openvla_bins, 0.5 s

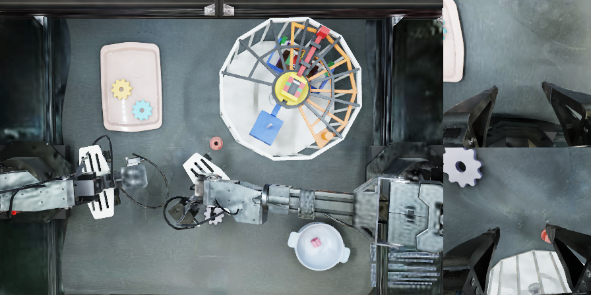R -13 69 841, -1 -3 100, -67 -74 -3, 59. L -257 66 812, 9 -5 99, 19 98 3, 60. Camera 897, 1 3 -100

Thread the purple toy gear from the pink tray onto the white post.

129 185 119 120 119 118 245 151 128 135 128 128 128 248
